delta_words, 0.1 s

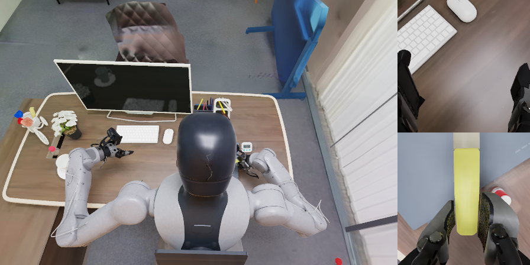R 216 1215 478, -35 89 30, 64 0 77, 24. L -398 1096 531, 62 55 57, 68 -1 -73, 93. Camera 1342, -1 87 49, 100 1 0

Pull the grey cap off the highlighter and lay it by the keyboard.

R left 37 up 2 away 14 ccw 5 tipleft 1 close 24 L right 7 down 23 near 5 tipnear 1 cw 5 close 6
